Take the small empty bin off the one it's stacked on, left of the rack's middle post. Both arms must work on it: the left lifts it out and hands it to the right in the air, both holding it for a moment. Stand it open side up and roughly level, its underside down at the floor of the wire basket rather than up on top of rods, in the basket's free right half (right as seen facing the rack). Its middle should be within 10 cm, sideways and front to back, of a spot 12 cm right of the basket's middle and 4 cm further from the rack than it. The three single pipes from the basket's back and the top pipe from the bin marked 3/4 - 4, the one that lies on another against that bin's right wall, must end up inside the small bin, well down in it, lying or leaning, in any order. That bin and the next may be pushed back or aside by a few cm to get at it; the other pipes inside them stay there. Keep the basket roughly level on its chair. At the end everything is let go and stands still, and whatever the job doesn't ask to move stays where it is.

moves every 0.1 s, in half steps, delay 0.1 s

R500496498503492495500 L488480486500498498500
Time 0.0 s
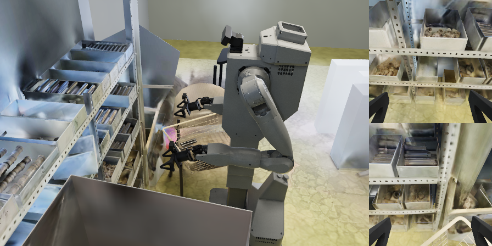C534 R487791717408536516516498599089e643779687 L471794590408538510510498600089e629779578

R499490494505482491500 L478456471499498496500
R499486496507478489500 L466438460499498496491
R496476501509478491500 L462428461500498500491
R495476497509478491500 L463434465500498498500
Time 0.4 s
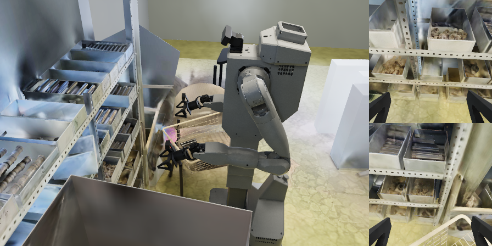C534 R487791716410543505503494600089e643779697 L466786582409542507507499600079e622782576

R497478494507478489500 L465438464499498496495e443518469
R497480494507478489500 L465434464500498498495e439516466
R497478494509476489500 L464432460500498498500
R497480496509476489500 L466436460499498496494
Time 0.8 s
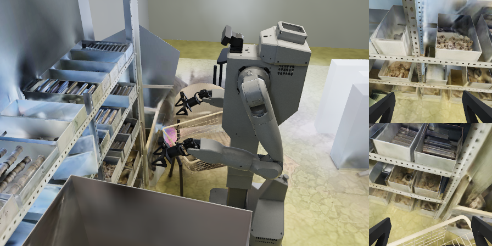C534 R487789715414551494486489598089e640778711 L459776574411546504504499600074e610785571

R495478497507476491500 L465434464500498498494
R497480496507478491500 L465434466500498498500
R497484496505486493500 L479456481e458494427
R497484494505486493500 L478454473496500499494e457474365
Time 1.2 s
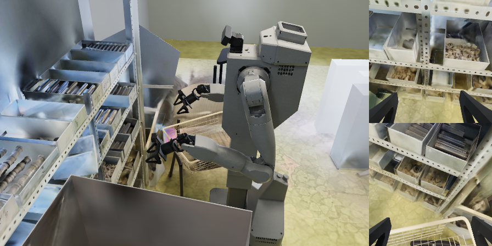C534 R487787715419557485473486595089e637776725 L453767568412548503502497600068e600786566

R499484490505480491500 L475448463495500495494
R501482490507476489500e472470591 L466436460497500492500e429440320
R498484498505486495500 L471446462495500495500e438442345
R498484500505486495500 L466434456495498495494e428432344
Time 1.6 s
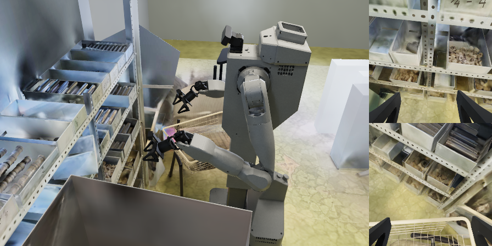C534 R486784716425563479460484590089e632772738 L450760563413549502500497600062e593781544

R501488490505482489500 L461426451497498494494e421422347
R501486490506476487500 L456422447497498492500e413414354
R496484501505486495500 L466436458495498495500e433420376
R496486503507488493500 L463430455495498495494e432426398
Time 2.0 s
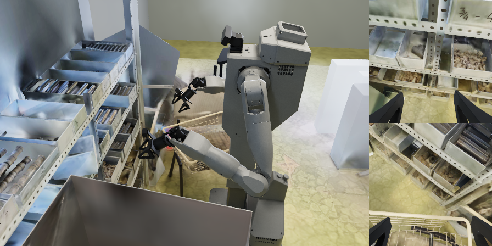C534 R486782713432568472449484585089e628768749 L446753558415552501499498600056e584773528

R501490492505482489500e465458569 L461426451497498494494e431424407
R503488490506476487500e455444585 L458422447495498497500e432422414
R495482507507486495500 L473444467e459434433
R494484503507486495500 L476452473496498499494
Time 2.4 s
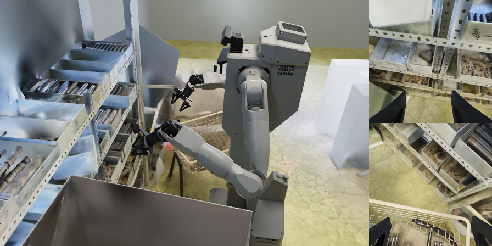C534 R486781713440573467439485578089e622761760 L439741550417555498497499600050e573761512

R501490492505480489500 L474454471499498494494
R505492489506476485500 L467444466501498494500e453436454
R493482507507488495500 L478454473e476428443
R493480505506488497500e464452547 L476454471496498501496
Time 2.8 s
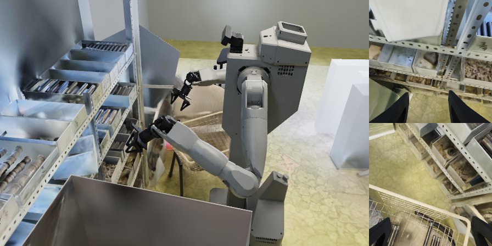C534 R486779713450579464428486568089e613752771 L433732543419558496495499600043e565751504

R503488494505482489500e457442552 L469454468498496498500
R505490493508476485500 L463450465499494496500e460422457
R489472508511476490500 L459440463500492498500e460400447
R488470504511474490500 L456434456498490498500e460388445
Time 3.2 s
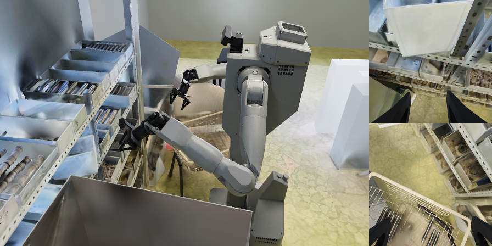C534 R487778711463584460418491557089e605743779 L428726537421561494491499600039e559739497

R494478501509478491500 L460440461498492500500e468402456
R492478501509478491500e447454527 L463444463496492503500
R490476501507480493500 L470458476498494500500
R492476503507480493500 L476470487502496500500e481436480
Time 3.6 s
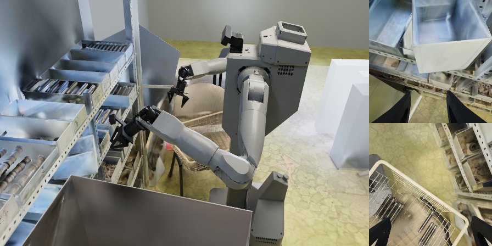C534 R487776711475588459411496545089e597736783 L421718530422561488485501599039e554724491

R490480501505486495500 L483478492e494426473
R492484501504492497500 L486474486496496503500e496426474
R498490498502494498500 L486470484496494503500
R501496496502494498500 L487472494
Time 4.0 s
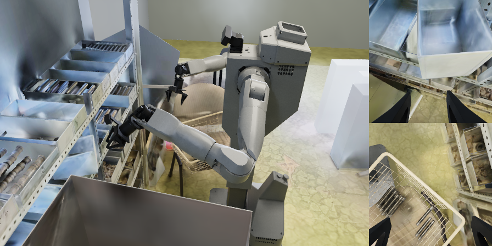C534 R486774711483590460407498536089e590732785 L418715527423561484482502598039e551714487

R499496496502494498500e485486506 L488484500502498502500e495462491
R499494496502494498500e485484506 L490494499e498452486
R500490498502494498500 L491482493
R498488500502494498500 L488460486499496506500
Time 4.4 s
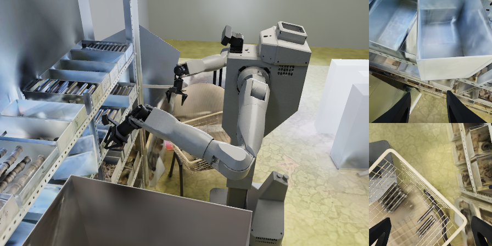C534 R487774711486591461405500532089e588731786 L415715527423562485481500598039e550709486

R500494498 L494480497e497472494
R502498498 L499500506e501472494
R501500496 L501498506
R501500496 L498478500
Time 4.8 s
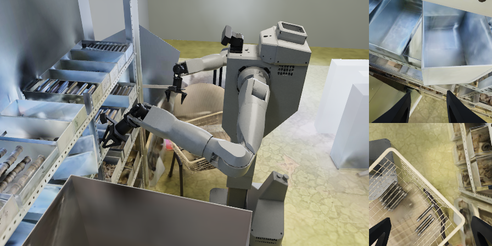C534 R486773711487591462405500531089e587730786 L415714526423562484480500598039e549706486

R501500496 L500492502
L503504504
L503508504
hold
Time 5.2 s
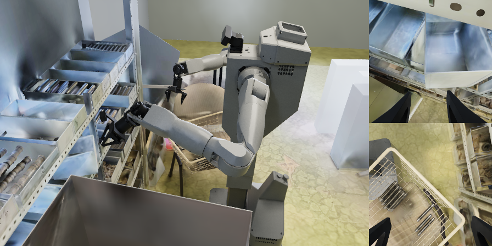C534 R486773711487591462405500531089e586730786 L414712526423561483479500598039e549705486

hold
hold
L477504493
L456508486500496500500
L441514484
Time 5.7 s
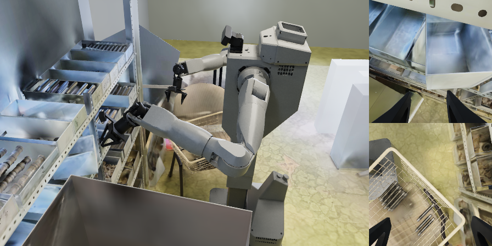C534 R486773711487591462405500531089e586730786 L412712524423561482479501598039e548706487

L444518491e459516522
L463508497e476486505
L468498486500496502500
L467484480501496504500
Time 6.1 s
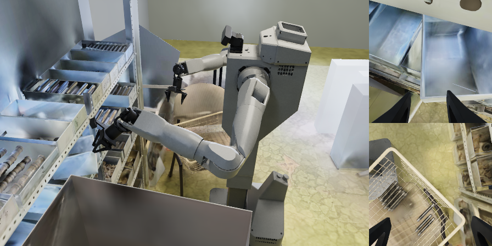C534 R486773711487591462405500531089e586730786 L403718523424562482478501598039e540712491

L470500488
L482514504e488490502
L486516504e492482499
L486502498
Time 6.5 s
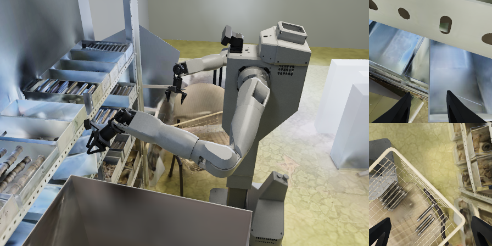C534 R486773711487591462405500531089e586730786 L398720522424562482478500597039e538712492

L484492488
L487504494
L488510500e492492501
L486514504e492488501
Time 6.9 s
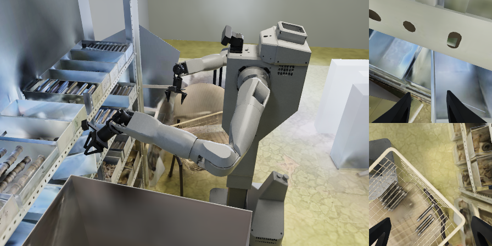C534 R486773711487591462405500531089e586730786 L396719519423562481477501597039e537711493

L488498498
L495494495500498502461
L500498498500498500461
L500502500500500500476
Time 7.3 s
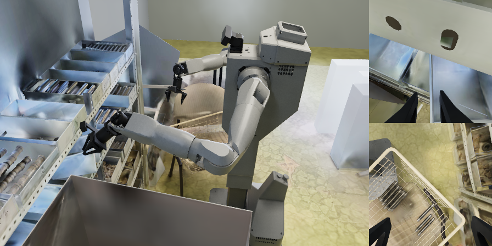C534 R486773711487591462405500531089e586730786 L395721520423561481477500597003e536710493

hold
hold
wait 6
L508480503
L519460504
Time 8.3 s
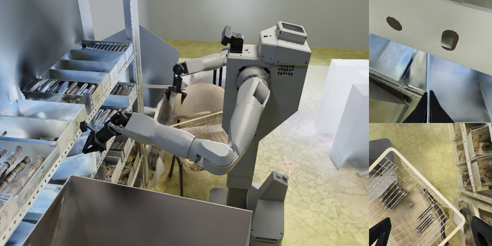C534 R486773711487591462405500531089e586730786 L395721520423561481477500597002e536709492

L543460502
L559462500498502502498
L568474493497502505498
L569484489496502503498
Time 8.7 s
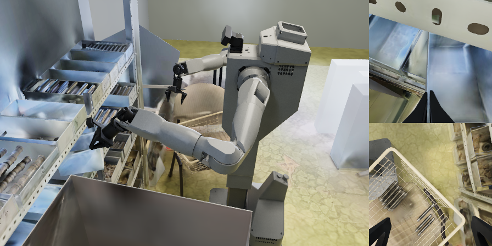C534 R486773711487591462405500531089e586730786 L405717522424563484479500598002e544702488

L569484491
L568482495499502504498
L568480495497504505498
L572484492
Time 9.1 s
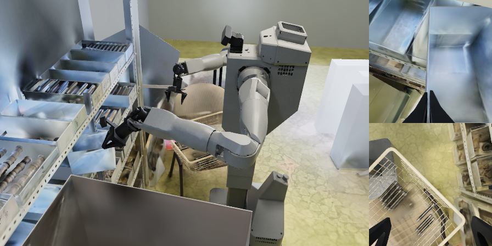C534 R486773711487591462405500531089e586730786 L417717523424563486482499598002e555691482

Re501488506 L571484490496500503498
Re499488506 L568480495499502504498
R499496504 L567484501499506504498
R499496504 L565486503497506505498
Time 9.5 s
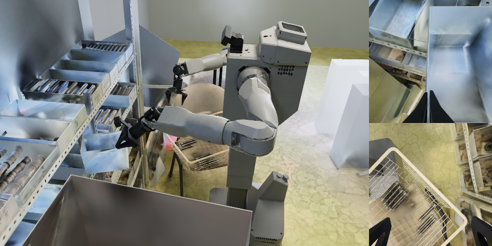C534 R487773710488592462405501531089e586729786 L431717524423563489485499599002e568676479

L559496516497510505498
R502504498 L552502527499514504498
R502502498 L537510537499518504498
L528516543499520504498
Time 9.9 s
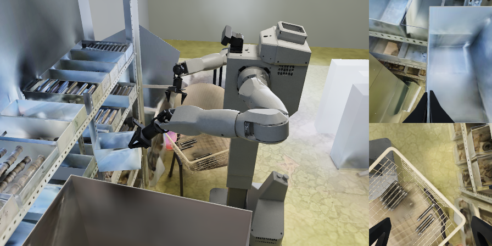C534 R486773711488592462405500531089e586729787 L445721530423564497497500600002e578664479

L519520548499522506498
L515528550501522504498
L515530548499520504498
L513530551501522504498
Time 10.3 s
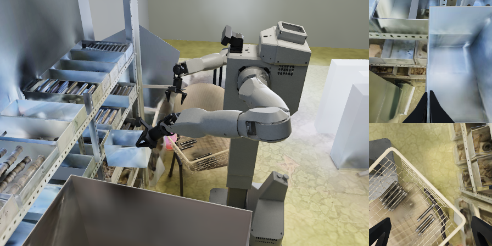C534 R486773711488592462405500531089e586729787 L449727539423563508511500599002e580663480

L514530555501522504498
Re499488504 L514532557500522502498
Re499488506 L514532559503524504498
R499496504 L514534559503524504498
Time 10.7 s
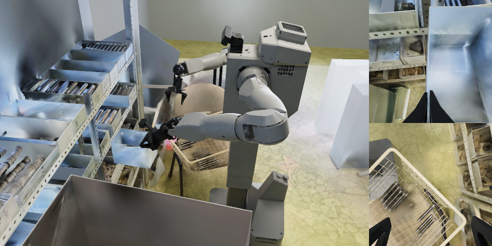C534 R487774711488591461405501531089e586728787 L452735549425563520527501596002e578666479

R498496502 L516534554500522502498
L514532557500522502498
L514532561502524502498
L516536558502522502498
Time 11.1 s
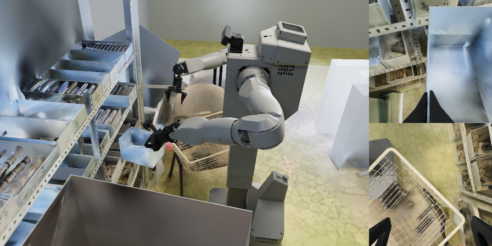C534 R486773711487592462405500531089e586727787 L456743559429563532543501590002e574670479

L516536558502522502498
L516536558503522504498
L516534558505524503498
L516534558504524501498
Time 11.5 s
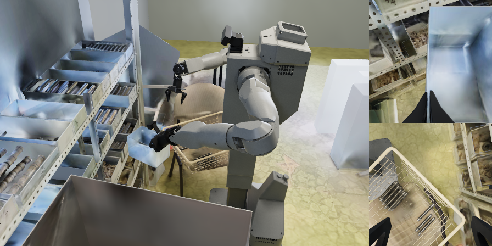C534 R486773711488592462405500531089e586727787 L460751570436563544557501582002e570677479

R506500485500496500500 L514534559502522502498
R510498472500494500500 L512534559502522502498
R515496462500490502491e488500498 L516536558502522502498
R514496458498490502491e486502498 L516536558502522502498
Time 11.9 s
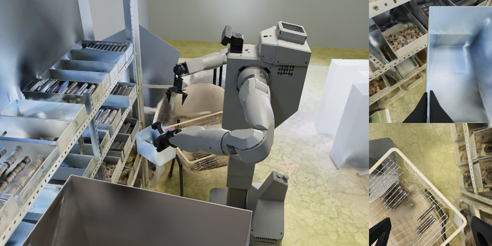C534 R488773708489592461404500528087e585727787 L464759582444563554570501571002e565686479

R512492458498490502490 L516536558502522502498
R511490460498490500495 L516534560504524501498
R512492458500490500492 L517534562504524499498
R516496455500490500495 L516534560504522499498
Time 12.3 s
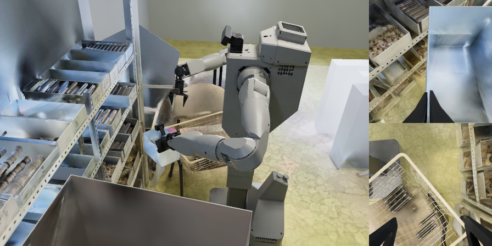C534 R491772700492591460402500521074e583728786 L468768592454563562581502558002e561696481

R516494455500490502492 L514532561502522502498
R514494456498490502495 L515532563504522501498
R514494456498490500492 L513528567504522501498
R514496456500488500495 L511524569504522501498e478578529
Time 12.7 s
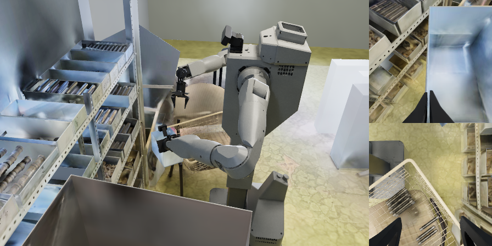C534 R495771692494591459401500514064e580731784 L472776602465564569590501544002e556708485

R514496456500490502492 L510518571504522501498e478578533
R510494456498492502495 L508520574505520503498
R512498456498492500494 L519530576504520497498
R512502456500492500500 L513516577506520499498
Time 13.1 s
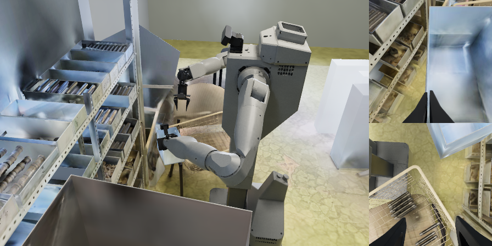C534 R498771684497591458400500507054e576734782 L474783614476564573595501530002e551722490

R510504454500492502495 L499500579506520503498
R508504455500494502500 L492498576505518505498
R506508455500496500500 L496498577504516501498
R506510455498496500500 L501496579504516501498
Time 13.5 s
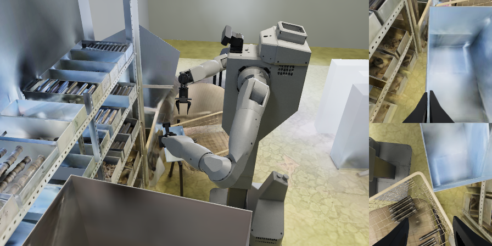C534 R501773674499591459400500502049e571738778 L477788629488564576599500516002e544733499

R502506471 L497490555505510503498
R501508478 L493486549505508503498e480532533
R501512478 L494490545502508502498
R501512476500498500500 L494492545502508502498
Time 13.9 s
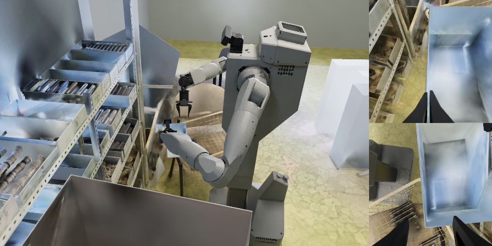C534 R501774669500591458400500501049e569741775 L477788638493564577600501509002e540739505

R501508480 L497490539504506501498
R498504486 L498484533504506499498
R495506491 L493488525
R495506491 L493488525502504502498
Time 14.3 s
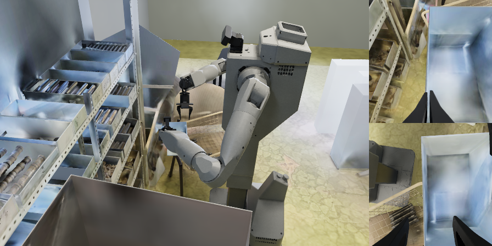C534 R503775666501591457400500499049e567743773 L477789643496564577600500505002e537743510

R497506490 L498488527504504501498
R499506490 L497488525504504501498
R497506492 L495488523
R497506492 L495488521502504502498
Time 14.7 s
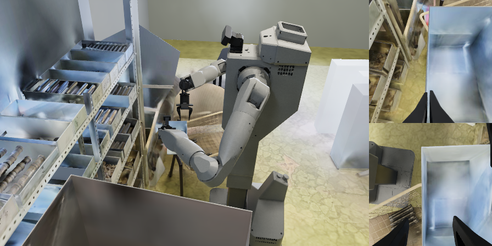C534 R503776664501590457400500499049e566744772 L477789647498563577600500503002e534745513

R495506495 L496488519
R495504497 L496486513
R496502499 L495486509
R496502501 L495488505
